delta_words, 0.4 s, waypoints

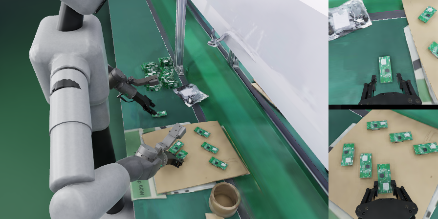R 50 827 628, 45 71 55, 77 1 -64, 31. L -52 823 915, 64 76 11, 17 0 -99, 48. Camera 869, 0 67 74, 100 0 0

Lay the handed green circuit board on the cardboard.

R right 1 down 10 near 1 tipaway 0 close 11 L right 6 down 14 away 3 tipaway 0 open 1
